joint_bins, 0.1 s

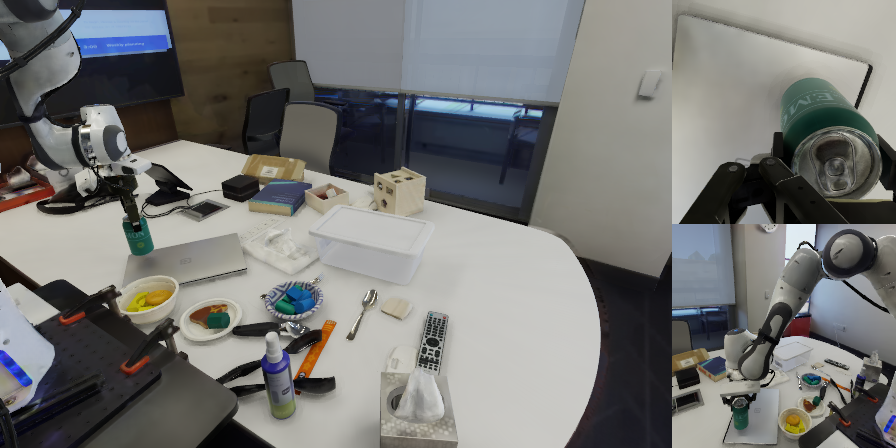R joints 36 41 5 -115 -9 156 70, 443 393 144, 0 1 -100, 39 92 1, 64. Camera -45 -646 659, 73 49 -48, 54 -84 -3

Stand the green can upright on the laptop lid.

129 130 128 130 128 128 129 181
